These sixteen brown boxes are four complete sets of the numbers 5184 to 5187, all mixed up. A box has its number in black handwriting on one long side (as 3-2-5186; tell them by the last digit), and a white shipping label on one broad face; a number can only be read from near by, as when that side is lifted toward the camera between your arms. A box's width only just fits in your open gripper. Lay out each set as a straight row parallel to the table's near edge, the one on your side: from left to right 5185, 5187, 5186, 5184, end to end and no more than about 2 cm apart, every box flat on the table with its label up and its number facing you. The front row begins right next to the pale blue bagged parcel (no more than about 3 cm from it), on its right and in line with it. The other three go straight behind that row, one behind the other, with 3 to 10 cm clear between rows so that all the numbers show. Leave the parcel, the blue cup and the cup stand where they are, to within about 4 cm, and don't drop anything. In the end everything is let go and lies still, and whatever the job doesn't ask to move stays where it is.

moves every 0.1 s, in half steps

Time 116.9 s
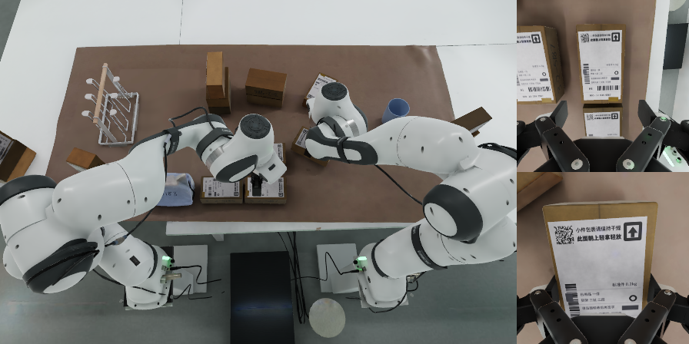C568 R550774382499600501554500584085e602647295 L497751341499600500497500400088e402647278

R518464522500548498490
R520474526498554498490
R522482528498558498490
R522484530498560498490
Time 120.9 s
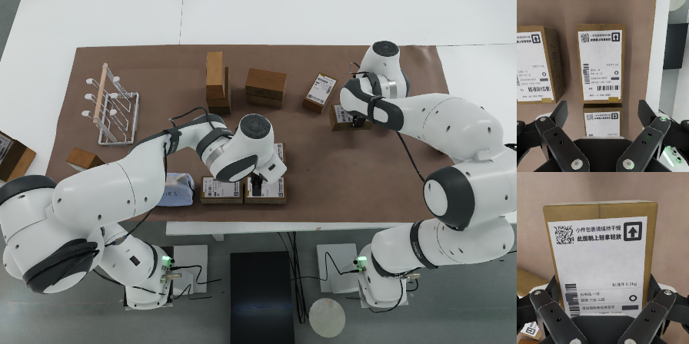C568 R583761406500600501501501400085e605647298 L497751341499600500497500400088e402647278

R500516528498512498490
R500512528498510498490
R500510528498508498490
R500508528500506498490
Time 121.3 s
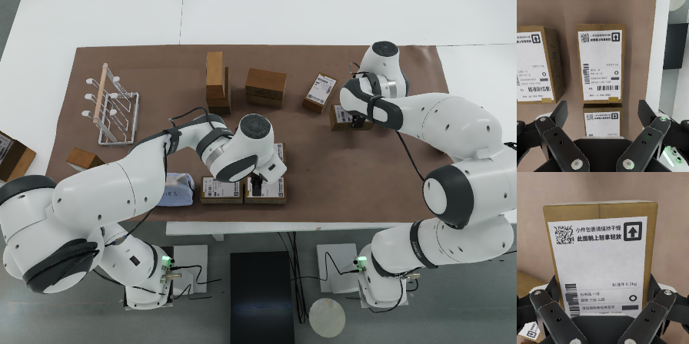C568 R583762406500600500500500400085e605647299 L497751341499600500497500400088e402647278

R500510528500506498490
R500510524
R500508518
R500506512
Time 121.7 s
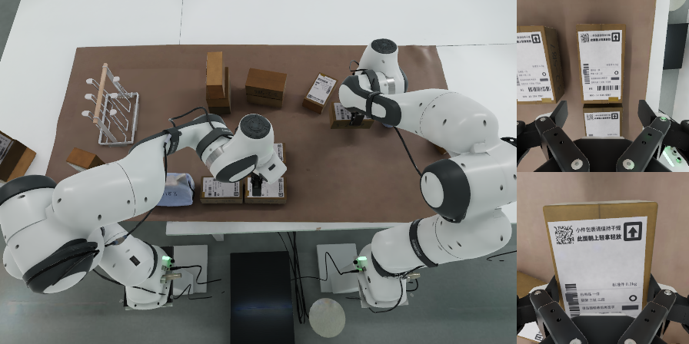C568 R582763409499600500497500400085e604648302 L497751341499600500497500400088e402647278

R500500504
R502498500
R502496496
R504496496
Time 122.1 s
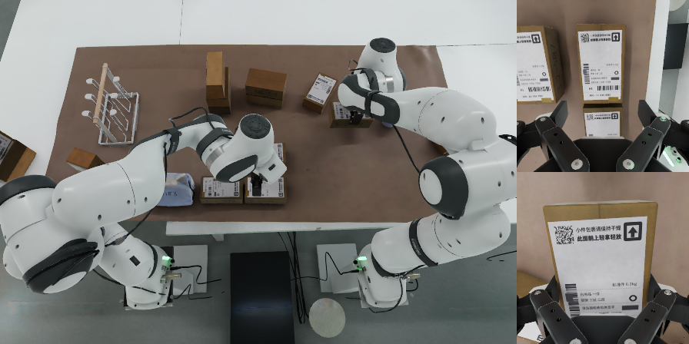C568 R582764410499600500497500400085e604648303 L497751341499600500497500400088e402647278

R504496496
R506496496
R504496496
R504496496
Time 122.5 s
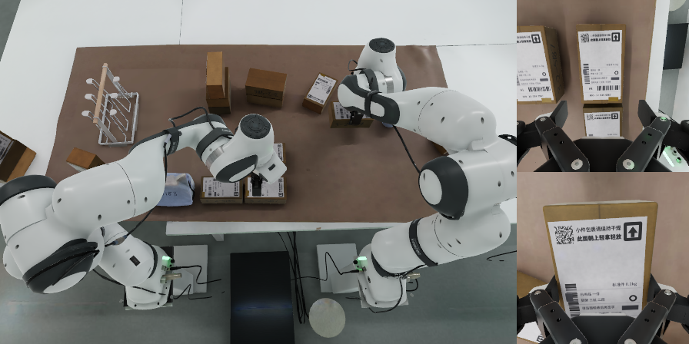C568 R582764410500600500497500400085e604648303 L497751341499600500497500400088e402647278

R502496494
R502496494
R502496494
R502498494
R502500494
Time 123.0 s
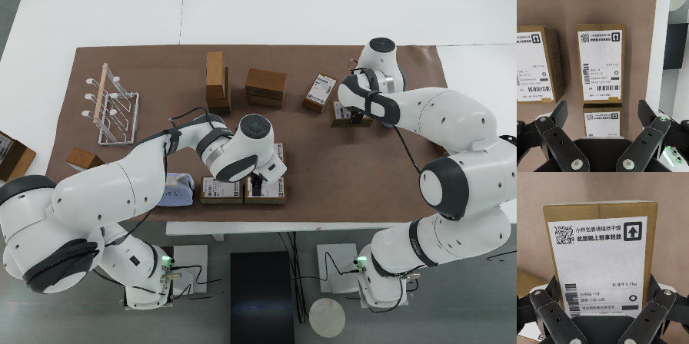C568 R582763410500600500497500400085e604648303 L497751341499600500497500400088e402647278

R502502494
R502502494
hold
hold
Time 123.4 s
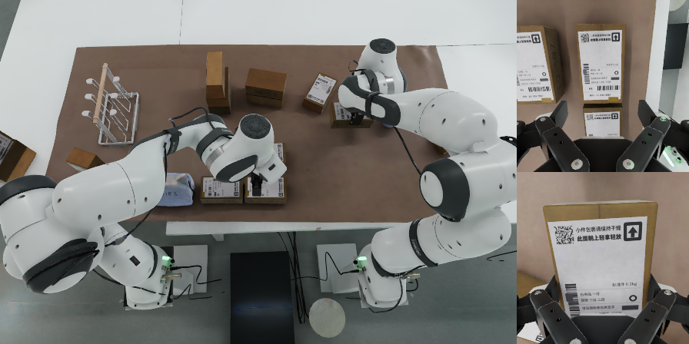C568 R583763409501600500497500400085e604648302 L497751341499600500497500400088e402647278

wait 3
R498500500500502500490 L496490510500494500500
R496500498500506500490 L492482520500488498500
R496512498 L482462538500478500500
R496524498 L477448550500468500500
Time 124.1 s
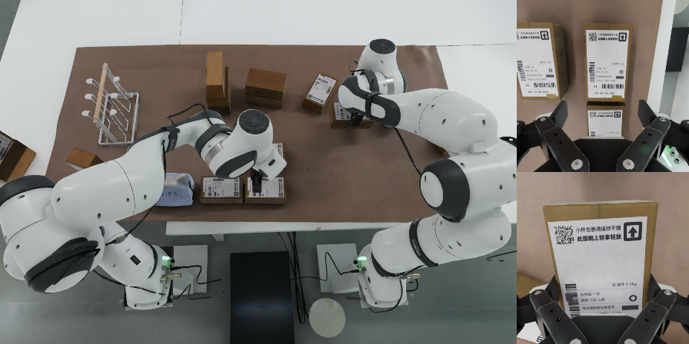C568 R583764409501600500495500400085e604648302 L496749345499600500503500400088e402647278

R498534500 L471434560500462500500
R498542502 L469428566500460500500
R498542504 L469434560500464500500
R496546508 L469434560502462500500
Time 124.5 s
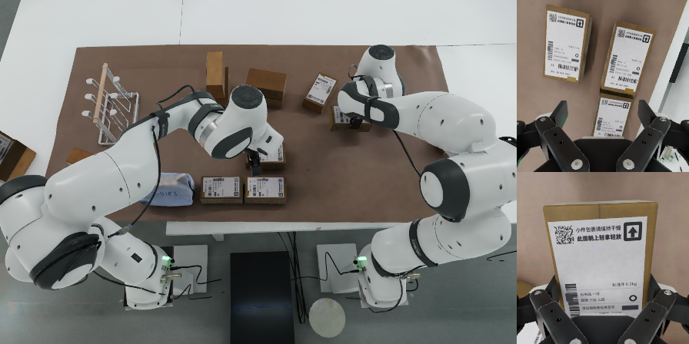C568 R583767407501600501495501400085e604648302 L492739354500600499522499402088e402647279

R496548512 L469434560502462500500
R496548514 L471436556502462500500
R496550514 L469436560500462502500
R496548514 L469436562500460502500
